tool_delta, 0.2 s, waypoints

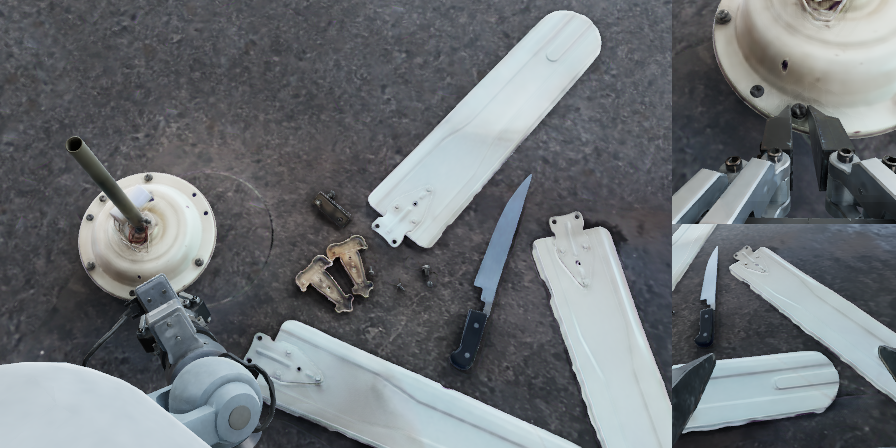R 256 964 31, 36 60 72, 89 3 -46, 101. L -243 1113 316, -40 69 60, 84 1 55, 11. Camera 1172, 0 94 35, 100 0 0

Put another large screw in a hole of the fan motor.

L502500498500500500514
